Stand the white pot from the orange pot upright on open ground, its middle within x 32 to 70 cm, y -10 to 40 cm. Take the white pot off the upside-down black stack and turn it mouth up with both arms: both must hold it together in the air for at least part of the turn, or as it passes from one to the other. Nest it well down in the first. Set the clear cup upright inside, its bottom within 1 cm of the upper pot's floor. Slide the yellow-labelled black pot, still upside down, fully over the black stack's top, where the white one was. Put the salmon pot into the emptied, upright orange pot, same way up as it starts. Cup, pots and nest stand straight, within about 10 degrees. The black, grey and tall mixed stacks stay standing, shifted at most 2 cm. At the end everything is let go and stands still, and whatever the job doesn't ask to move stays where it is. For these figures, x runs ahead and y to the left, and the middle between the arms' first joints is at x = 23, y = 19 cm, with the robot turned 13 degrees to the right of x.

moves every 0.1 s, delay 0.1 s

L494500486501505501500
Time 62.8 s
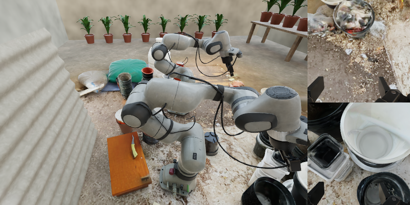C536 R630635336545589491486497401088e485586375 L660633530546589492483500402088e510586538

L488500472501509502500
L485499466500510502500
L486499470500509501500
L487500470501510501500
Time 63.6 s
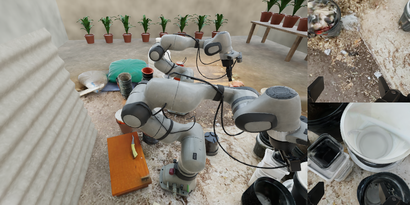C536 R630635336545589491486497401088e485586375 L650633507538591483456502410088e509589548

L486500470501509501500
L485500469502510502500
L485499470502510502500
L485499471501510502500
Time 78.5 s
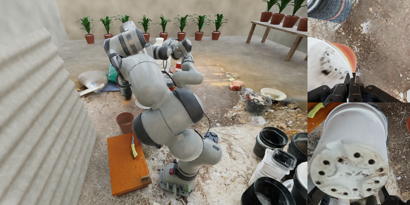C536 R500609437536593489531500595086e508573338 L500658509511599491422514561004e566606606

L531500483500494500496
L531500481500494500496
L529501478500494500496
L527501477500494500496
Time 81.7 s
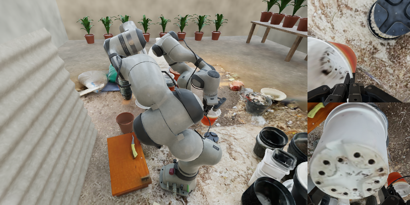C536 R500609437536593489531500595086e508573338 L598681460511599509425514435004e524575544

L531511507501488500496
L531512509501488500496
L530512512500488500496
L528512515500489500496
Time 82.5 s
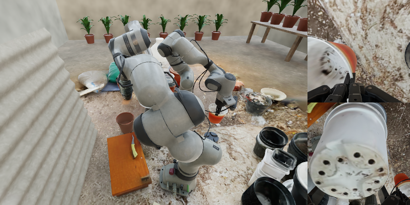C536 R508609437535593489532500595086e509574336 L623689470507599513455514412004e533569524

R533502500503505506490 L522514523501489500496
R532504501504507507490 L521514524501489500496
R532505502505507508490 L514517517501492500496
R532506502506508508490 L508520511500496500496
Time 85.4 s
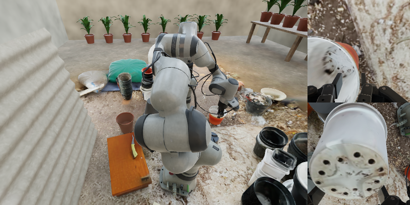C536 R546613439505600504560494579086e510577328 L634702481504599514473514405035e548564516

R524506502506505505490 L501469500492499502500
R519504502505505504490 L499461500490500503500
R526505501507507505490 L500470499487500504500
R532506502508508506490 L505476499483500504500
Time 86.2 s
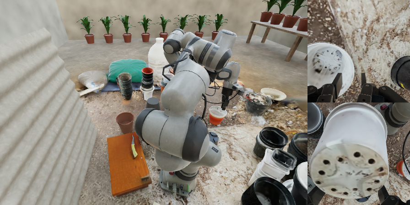C536 R572617440492596526578490561086e509577328 L637682480495597475475474407035e538566528

R533507503509508505490 L506479498482501504500
R533507503509508505490 L507478498481501505500
R533506504509508504490 L508479498481500505500
R533506504509508504490 L509479498481500504500
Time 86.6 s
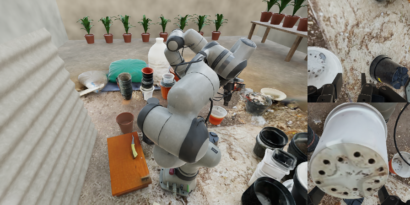C536 R586620440490591540586488549086e510576329 L640673479489586450478449417035e541564533

R532507503509508504490 L507478498482500504500
R533507503510508503490 L507478499482500504500
R533507503510509503490 L508478499482500504500
R533508503510509503490 L509479500481500504500
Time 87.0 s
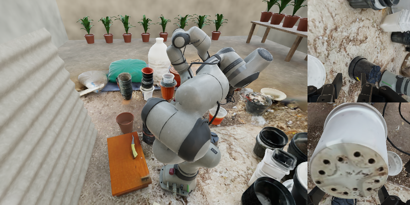C536 R600622441492584554592486535086e512574330 L643664478485568428483427434035e548562536

R533507504509508502490 L508478499481500504500
R534507504509508502490 L509478500482500503500
R533507504510508502490 L508478499482500503500
R533507504510508501490 L508478499481500504500
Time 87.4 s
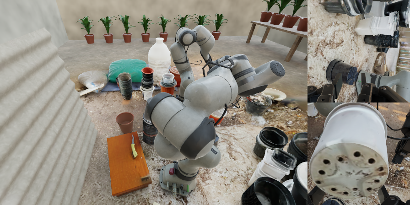C536 R615624441498575566597485520086e516572332 L647655478482545413489411456035e558560537

R533507504510508501490 L508479500481500504500
R532506505510508501490 L509479500482500504500
R533507504510508500490 L509477500482500503500
R533508505510508500490 L509478500482500503500
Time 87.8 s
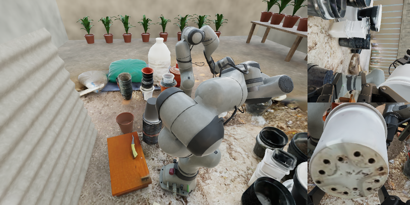C536 R629626442507564577598483505086e522569333 L650646478481518404496402482035e571559538

R530507505509507500490 L508480500483500503500
R526506504508506500490 L506483500486500503500
R520504504506505500490 L505486500489500502500
R510503503503502499490 L503492501494500501500
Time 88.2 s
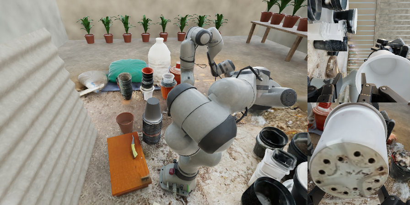C536 R641628442516553583598483492086e530567333 L653639477481495402501400505035e582559538

R509503503502502499490 L503493500495501501500
R510502503503503500490 L502491500494501500500
R511504503503503500490 L503492501494500501500
R508504503503502500490 L502495501495500501500
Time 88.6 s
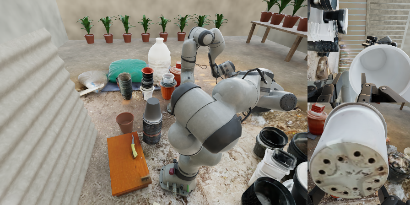C536 R646628443520549585598482488086e533567333 L654636477481486403503401513035e586560537

R507503502 L501494501495500500500
R507504502502501500490 L502494500496500500500
R508503503502502500490 L503494500496500501500
R507503503 L502494501496500501500
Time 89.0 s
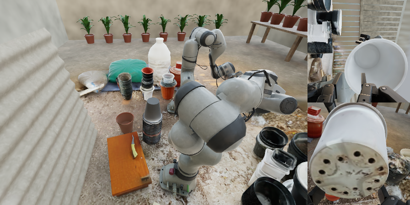C536 R649628443522546586597482484086e535566334 L655634477482480404504402519035e589561537

R503503502 L501497501
R501502502
R500502502 L500498501
R500502502 L500498500
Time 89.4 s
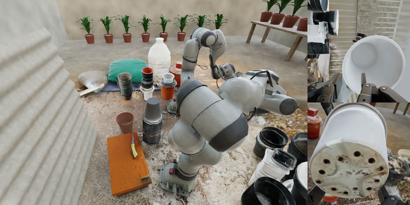C536 R651629443523545586597482483086e537566334 L655633477482478404505403522035e590561537

R500503502
R499503502
R499503502
R499502502
R499502502
R500502502
R500502501
R499502501
R499503502
R499503502
R499503502 L498503491
R499502501 L497507482498500500500
R499502501 L497508477
R500502501 L498508479
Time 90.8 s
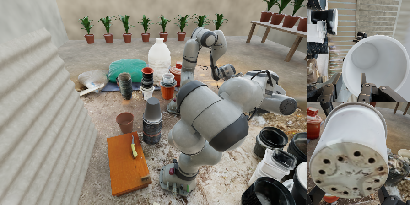C536 R650629443523545586597482483086e537566334 L654634473481476405505403524035e591561536

R500502501 L499503485499499500500
R500502501 L498501487
L498501488
L498500487
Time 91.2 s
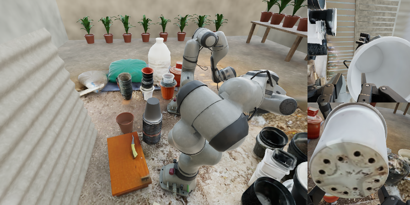C536 R650629443523546586597482484086e537566334 L653635466482474405505403525035e592561534

L499499492501499500465
L500500498501499500465
L500500501500500500469
L500501501500500500478
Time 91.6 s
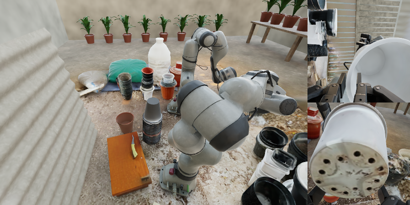C536 R650629443523546586597482484086e537566334 L653635463483475405504403524017e590561534

L500502501500500500488
L500500501500500500494
L500500501500500500494
L500500501500500500494
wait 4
R500501501504500499490 L500498503504500500494
R501502503508500499490 L501496505507500499494
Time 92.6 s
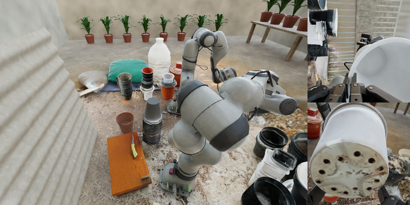C536 R650629444523545586597483483086e538566334 L653635463482476404504403524006e589561534

R501502504511500498490 L501495506510500498494
R500502504510500498490 L500495505509500499494
R500502503510500498490 L500496505509500499494
R500501503510500498490 L501495505509500499495
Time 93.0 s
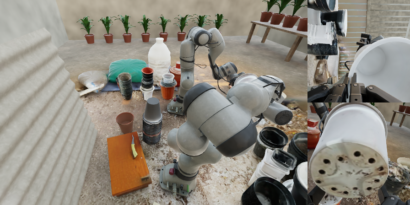C536 R651631445524533592597483481086e542567331 L653634466482490402501401510006e580559536

R500500501506500499514 L501496503505500500495
hold
R500499498
R499497499
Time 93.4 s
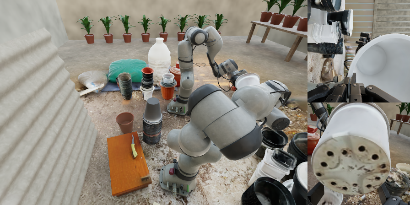C536 R651632445524527593596482480089e544568329 L653632467482496402501400504004e575559537

R496499487 L502499513501500499496
R493502474500500500500 L504497526
R485509474493500502500 L501501533507503496496
R480515484486499504500 L497508526513505494496
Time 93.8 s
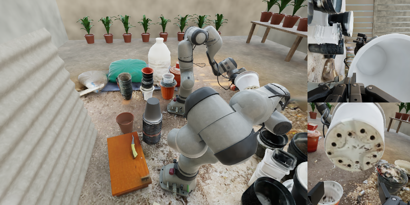C536 R650634438525529592596482480088e540569327 L655632474482498402499400502004e574559538

R479520495481499504500 L496510518517506493496
R481519495482499504500 L494510517517505493496
R481520493482500504500 L493511517517506493496
R480520494482500504500 L494512516517506493496
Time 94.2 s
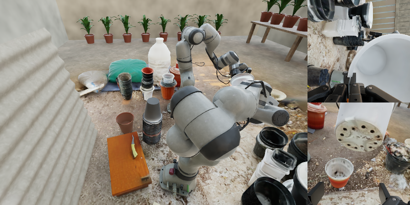C536 R641643435521553582597483486088e530568331 L653636483475523406488403479004e569559538

R480520495481500504500 L495512516517505492496
R480520494481500504500 L495511517517505492496
R481519493481500504500 L494511518517505493496
R481520493482500504500 L495511517517505493496
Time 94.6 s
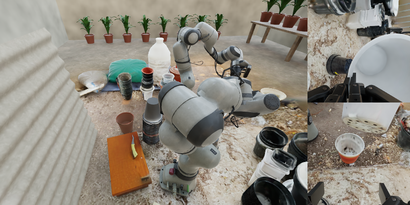C536 R633652432517574565598485491088e522567339 L651641490472549417474413458004e562559538

R482520493481500504500 L495512517517505493496
R482520494481500503500 L494511517517505493496
R482520494481501503500 L494511517517505492496
R482520494481501503500 L494512517517505492496
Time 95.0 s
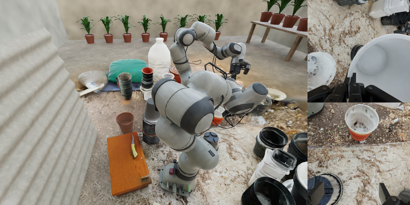C536 R625662430512590542599488496088e518566347 L649645497473571435461430441004e554560536

R482520494481500503500 L494512517517505492496
R483519494481500503500 L495512518517505493496
R483519493481501502500 L495512517517505493496
R483519494481501502500 L495513517517505492496
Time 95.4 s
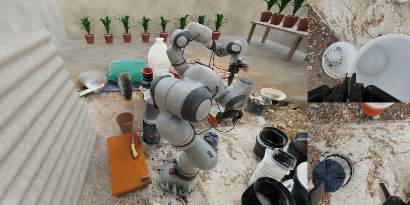C536 R616671427508599515600492500088e518565355 L647650505477587457448452429004e546563534

R482519495481501502500 L496520514516505492496
R483519494481501502500 L497527511515505493496e485506499
R486516495483500502500 L499530506512504495496e494503500
R488513496487500501500 L501525501508502496496
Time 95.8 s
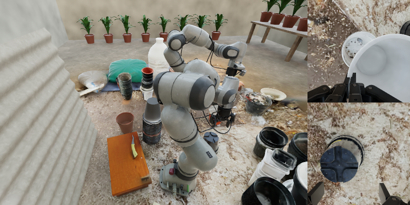C536 R608680424504599487600496502088e523563363 L646659510485597479438474425004e540565533

R491509497490501501500 L501519500506501497496
R494506498493501500500 L500512501504501498496
R495505499493501500500 L500505501
R495505498493501501500
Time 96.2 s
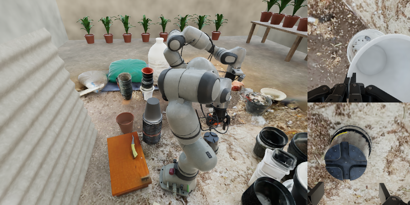C536 R604685423503597474600498503088e528562368 L646666510488598487436482425004e539565532

R495505499494501501500
R497504500495501500500
R496503498495500500500
R495504499495500500500
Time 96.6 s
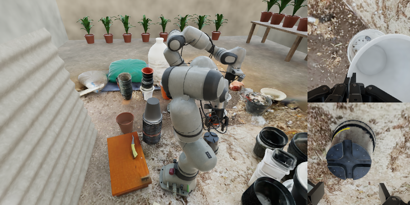C536 R602687422501594466600500503088e532561371 L646666511488598487436482425004e539565532

R496503499495501500500
R498502500497501500500
hold
hold
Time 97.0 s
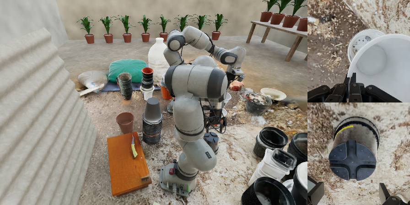C536 R601689422501592461600501503088e535561372 L646666511488598487436482425004e539565532

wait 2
L501513496501500498496
L502526492501500496496
L501534489501500497496
L502531491501500498496
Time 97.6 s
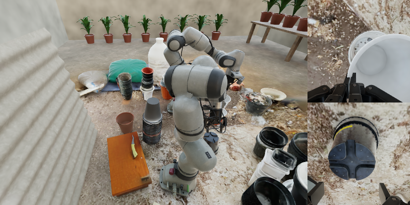C536 R601688422501592461600500503088e534561372 L646672509491599488435486425004e540565532

L503526495
L501526497
L500526498
L500525498
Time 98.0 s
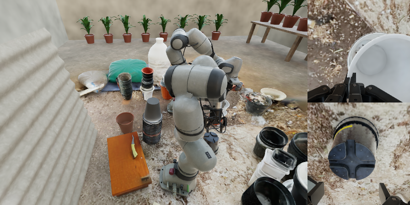C536 R601688422501592461600500503088e534561372 L647684508493599489435487425004e546562531

L500521497
L500516498
L501514498
L500514498
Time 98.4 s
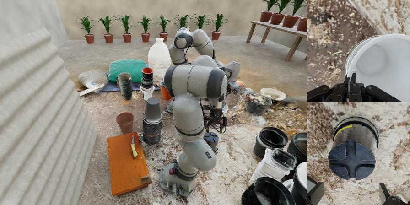C536 R601688422501592461600500503088e534561372 L647692508493599489435487425004e553561531

L500510498500500500540
L500504498500500500540
L499500498500499500539
L499500499499499500535
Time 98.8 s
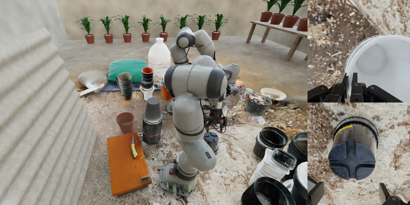C536 R601688422501592461600500503088e534561372 L647695508493599489435487425013e555560530

L499490499499500500526
L499481499500500500517
L499475498501500500508
L498477498
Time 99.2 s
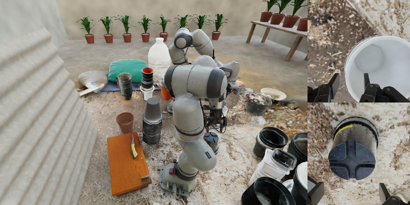C536 R601688422501592461600500503088e534561372 L647690507494599489435487425044e550561531

L493474492503494499500
L489468485506490497500
L485465480509489496500
L485467479509488497500
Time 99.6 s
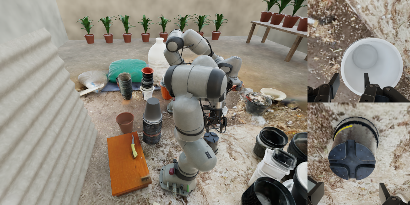C536 R601688422501592461600500503088e534561372 L644677503498600494443494418044e538566531

L492482489505493499500
L498496497
L501505502
L501502499
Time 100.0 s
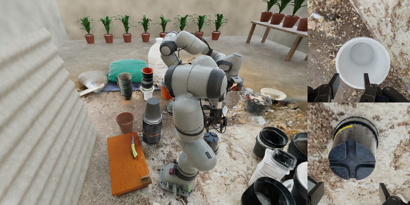C536 R601688422501592461600500503088e534561372 L641671499500600500450500414044e530570530

L500499498
hold
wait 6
L501499504500499500500e499501499
L505495517500494499500e497502497
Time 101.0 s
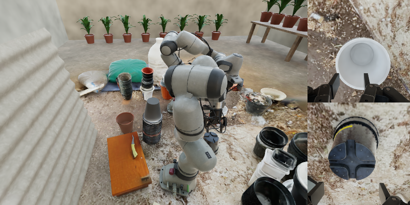C536 R601688422501592461600500503088e534561372 L641671499500600500450500414044e530570530

L510489536501486499500e494504493
L511484556501480499500e492506489
L507480570501475499500e491507485
L499478583501470498500e488509482
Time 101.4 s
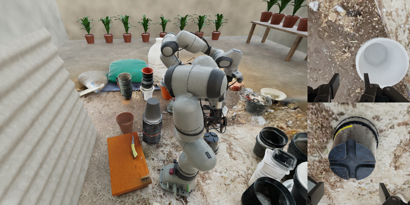C536 R601688422501592461600500503088e534561372 L645666516502600501473502404044e528571526

L486476592502466499500e487512478
L472476597502463499500e489513473
L455477597501460499500e491514468
L437480593501458499500e492517464
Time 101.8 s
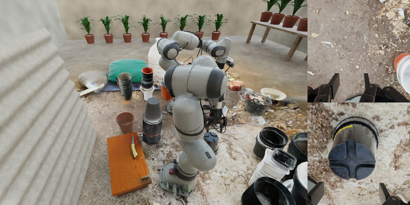C536 R601688422501592461600500503088e534561372 L638656556502600504528503404044e524576516

L421484582501457499500e494519461
L409487568500457499500e499520459
L400491551499457499500e503521458
L397496534499459499500e508522459
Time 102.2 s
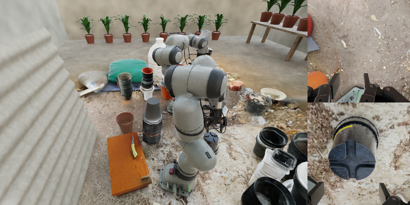C536 R601688422501592461600500503088e534561372 L603649590500600505583502444044e523584499

L400500517499462500500e511522460
L407504502498464500500e514521463
L418506492498468499500e516520467
L432508486499473499500e516518472
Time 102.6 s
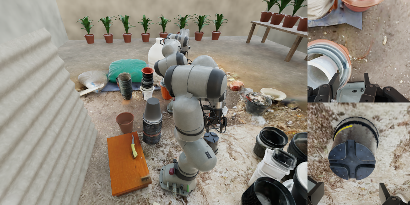C536 R601688422501592461600500503088e534561372 L562649596499600502600501500044e528592482

L447508483499478499500e514516477
L463506485499485499500e511512484
L480504491499492500500e505507492
L494502497e500503498
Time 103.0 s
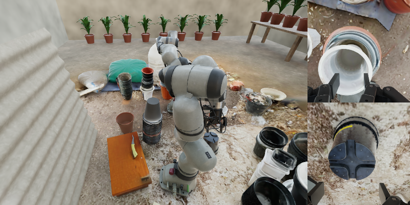C536 R601688422501592461600500503088e534561372 L541652590500600500596500529044e534598473

hold
hold
hold
hold
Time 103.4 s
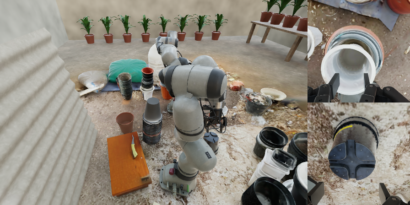C536 R601688422501592461600500503088e535561372 L540652590500600500595501530044e534598473

R498509493499504500500 L497510498498500498500
R496517485499508499500 L495520495496500496500
R495523482500509499500 L494526495496500496500
R496522485501508499500 L495524497497500497500
R496520489500506500500 L497519498498501498500
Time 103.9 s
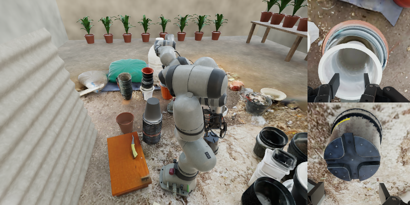C536 R599695415498592461600499492088e536561373 L539660588504600494595498531044e533598473

R498520493500504500500 L498515500
R500518497 L499513501
R501516499 L499514501
R501515500 L499515501
